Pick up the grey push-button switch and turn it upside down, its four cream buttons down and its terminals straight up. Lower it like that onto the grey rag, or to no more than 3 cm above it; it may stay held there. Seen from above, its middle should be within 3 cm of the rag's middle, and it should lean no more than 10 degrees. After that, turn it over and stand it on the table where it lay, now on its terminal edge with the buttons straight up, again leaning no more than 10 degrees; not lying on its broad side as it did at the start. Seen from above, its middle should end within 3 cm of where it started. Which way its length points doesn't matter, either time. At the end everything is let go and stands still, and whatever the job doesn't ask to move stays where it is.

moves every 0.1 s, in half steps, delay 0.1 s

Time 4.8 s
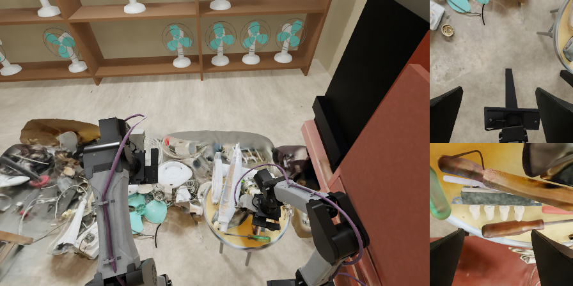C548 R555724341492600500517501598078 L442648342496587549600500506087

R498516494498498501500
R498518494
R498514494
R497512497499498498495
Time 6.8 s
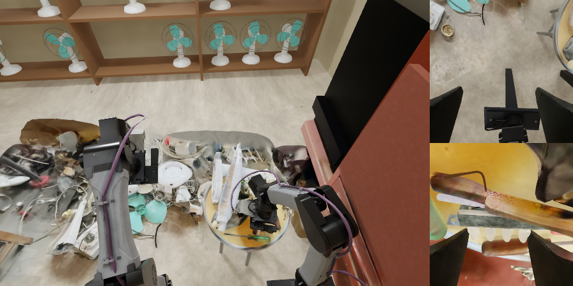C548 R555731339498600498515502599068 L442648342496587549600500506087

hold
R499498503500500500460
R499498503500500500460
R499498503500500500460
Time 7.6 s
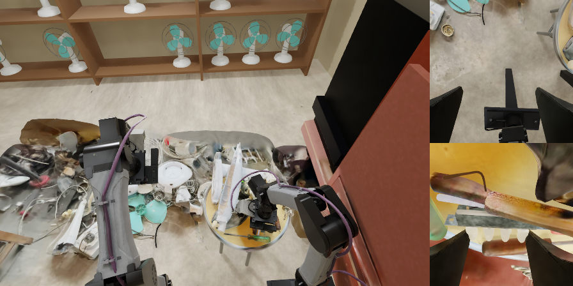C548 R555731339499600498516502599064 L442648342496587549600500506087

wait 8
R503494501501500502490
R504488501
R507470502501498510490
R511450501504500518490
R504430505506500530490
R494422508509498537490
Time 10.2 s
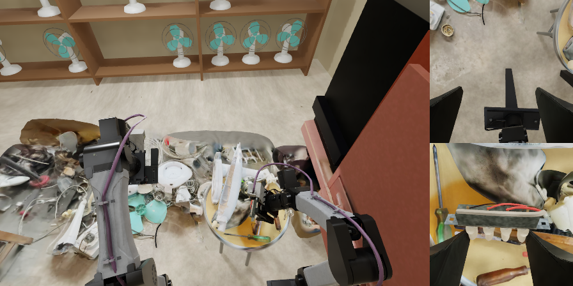C548 R539714347430568520522494597064 L442648342496587549600500506087

R445504476496498563490
R452512470489496559490
R461520467483492555490
R469522471481488551490
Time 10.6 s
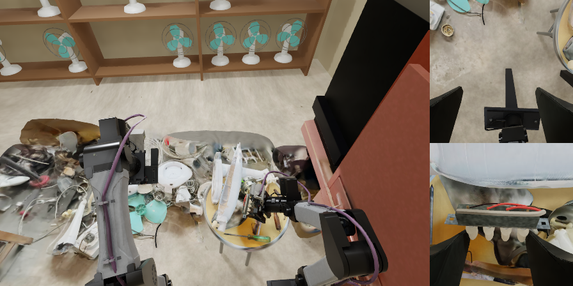C548 R531714350414543526523488597064 L442648342496587549600500506087

R474522473483486548490
R478522472483484544490
R486518465478486533490
R490520463475488526490
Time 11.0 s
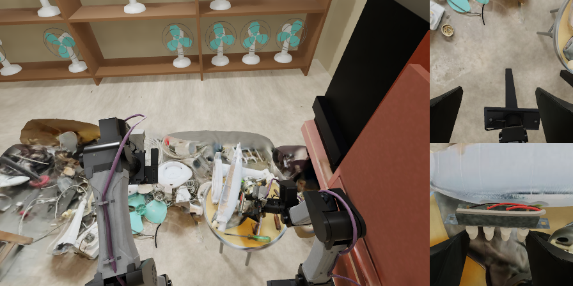C548 R526717353405522523520488597064 L442648342496587549600500506087

R492514471482490521490
R497516472480492515490
R497520473479494512490
R497516480484496510490
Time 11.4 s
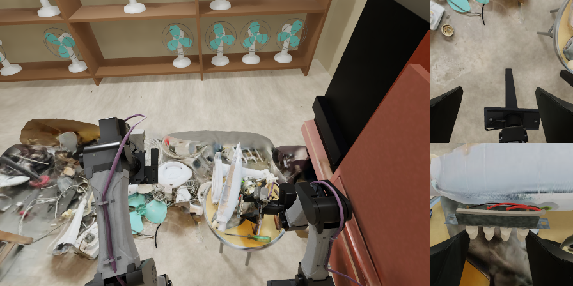C548 R524718352403513519518491598064 L442648342496587549600500506087

R496520482484496510490
R497520484484498508490
R498518488483498506490
R498512488485498505490
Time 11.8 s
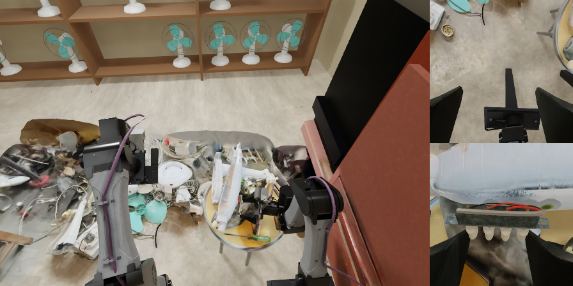C548 R523720352402510519518494598064 L442648342496587549600500506087

R499508490491498503490
R499506490492496503490
R499506490494496502490
R499504492494496502490
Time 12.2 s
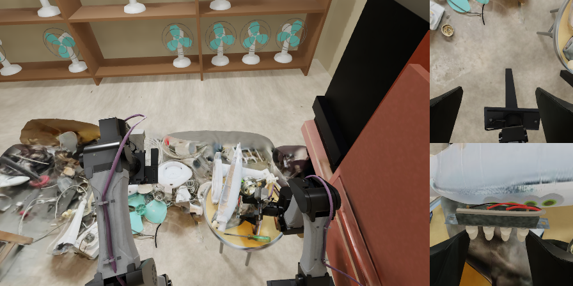C548 R523721352402509519519497598064 L442648342496587549600500506087

R499504492494496502490
R499502492
R499504492
R499502492
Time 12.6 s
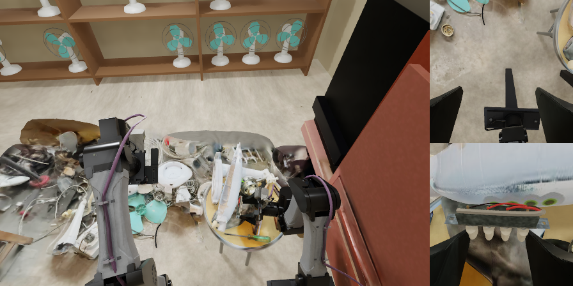C548 R523721352402509519519498598064 L442648342496587549600500506087

R499502492
R499502492
R499502492
R499502492
R500502494
R501502496
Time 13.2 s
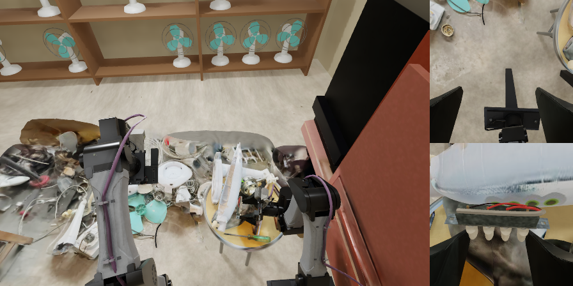C548 R523721352402509518518499598064 L442648342496587549600500506087

hold
hold
hold
hold
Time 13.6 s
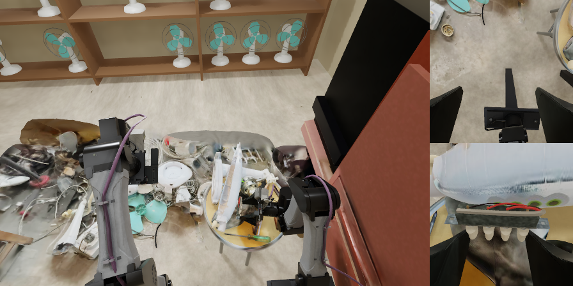C548 R523721351402508517517499599064 L442648342496587549600500506087

hold
R504496501 L504502501
R507488502503502501490 L510502499504500499500
R512468504505502502490 L524508496507500496500
R517452507508502506490 L538506493513500494500
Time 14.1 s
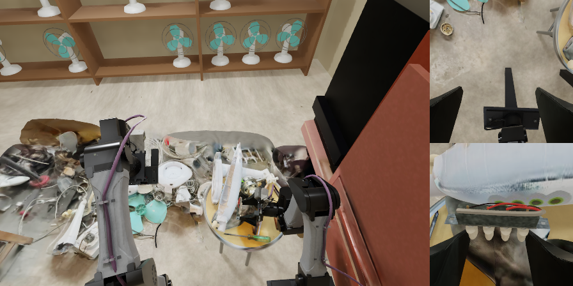C548 R523721351402508516516501599064 L442650342497588548600500507087

R522438507506502504490 L559504488520500491494
R523434505501502504490 L571504486523500488494
R520434497487504498490 L581508483525498485493
R518440492475506494490 L581512483524498483500
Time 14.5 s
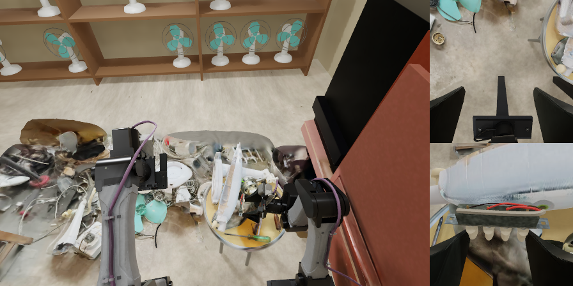C548 R526715351402509517518511598064 L453653341502582558600495504080

R516434497480508492490 L581516483522496484494
R517430511488508489490 L578516482521494482500
R518438515485510488490 L574516483522492484494
R518442517485510486490 L571516484522490484500
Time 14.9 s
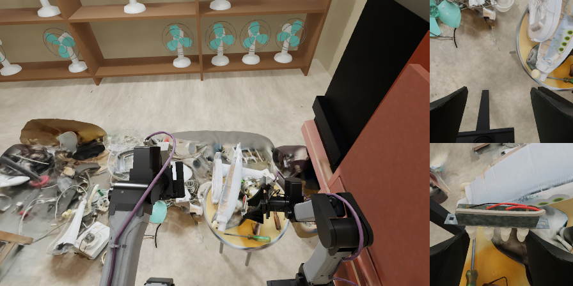C548 R528707346403518515520539590064 L468656338511573567599486500073

R516448516485512488490 L569518485522490484494
R514454516484514491490 L565518486522488484495
R511460513477516493490 L563518487522488484493
R508462510468520494490 L562518489522486484500
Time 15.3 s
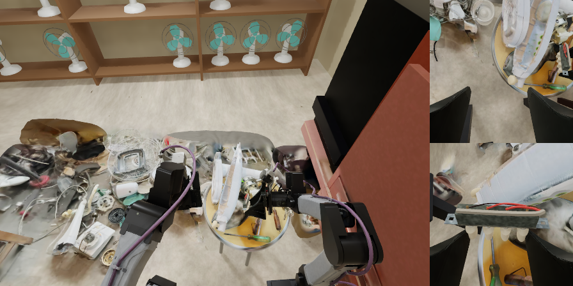C548 R529703346404524515526552582064 L480660336517564575598479496066

R507462508465520495490 L561518492522486484494
R506460506461520497490 L559518493523484486500
R504460505461520497490 L557516493523484486494
R504460505461520498490 L555516494525484485500
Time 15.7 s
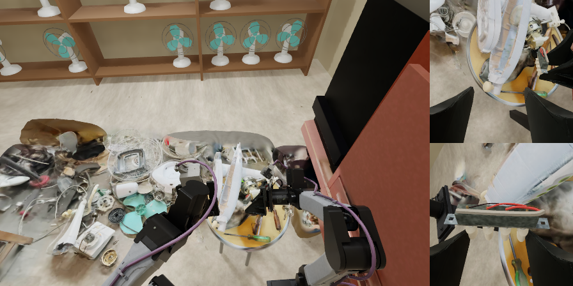C548 R529700345406530516533570564064 L494664334523553581595471492059

R503458503461520498490 L553514494525484485494
R503458501461520498490 L551514493525484485500
R503460501461520497490 L551514495525486485494
R501460504461520497490 L552520497523486488500
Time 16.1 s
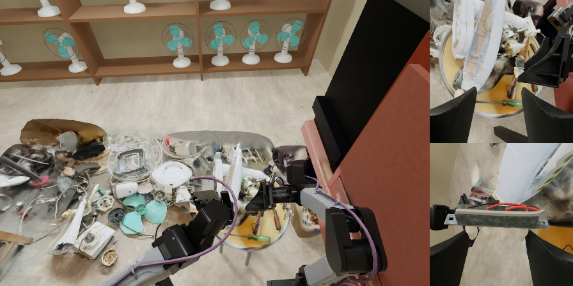C548 R530696343408537515540585535064 L509666331528537589591461487052

R502464506461520498490 L549526500521486493495
R503468508462520500490 L545530501518488496500
R503472508461522503490 L532528508514488497500
R501478510461522503490 L524526513510490499500
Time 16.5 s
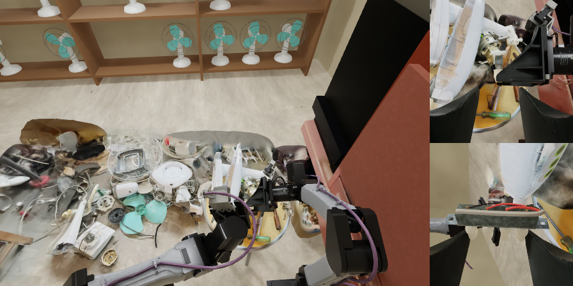C548 R530693342410540514542590513064 L519670331528527592589457486047

R503482509457524504490 L515526520507492502500
R503484509454524503490 L514528523504494505500
R505486509454524503490 L512528523502496506495
R506488511459522504490 L510526522503498508495
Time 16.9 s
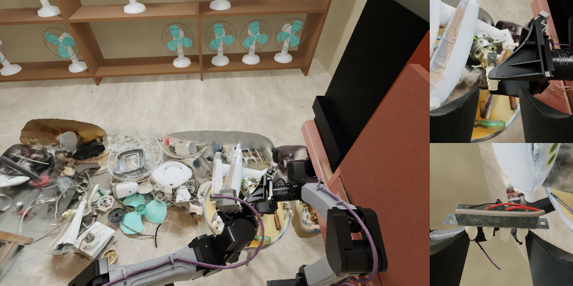C548 R529692342410542514540591487064 L524674334526524594588455486046

R506490511469518502490 L505522520501498508500
R504490511471516502490 L503520516501500508500
R504490511475516502490 L505516515
R506492511475516502490 L507514514
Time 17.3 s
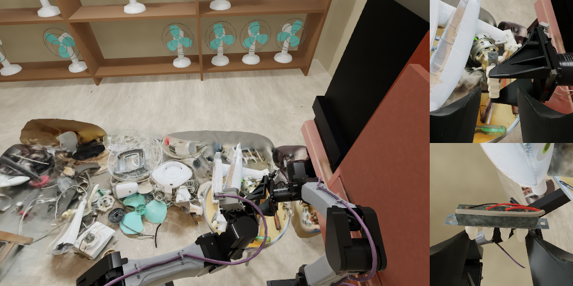C548 R529691342411543513537587466064 L525677337524523594589456488043

R506492511479514501490 L506516511500502506500
R505494509473516501490 L506516511500502506500
R505494509465518502490 L506514511
R505494509471516502490 L503512509
